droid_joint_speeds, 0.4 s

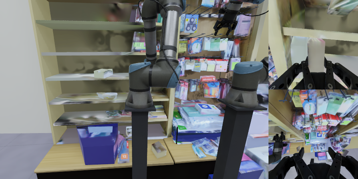R joints -73 -54 -112 -77 84 14, 371 -352 1025, 48 1 -88, 0 -100 0, 88. L joints -108 -112 -132 -106 -110 -2, 552 66 757, 99 5 13, -4 100 -9, 54. Camera -716 333 887, 97 -2 -25, -2 -100 0

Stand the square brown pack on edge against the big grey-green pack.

[0.00, 0.00, 0.00, 0.00, 0.00, 0.00, 0.00, -0.02, -0.03, 0.02, 0.02, 0.00, 0.14, 0.83]
